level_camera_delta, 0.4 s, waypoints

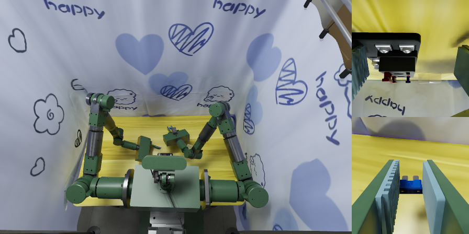R -47 1185 602, -38 47 80, 92 14 36, 18. L -121 1231 441, 80 60 -3, 3 0 100, 66. Camera 1252, 0 86 50, 100 1 0

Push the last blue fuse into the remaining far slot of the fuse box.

R500501499462546578486 L500500500500500500501
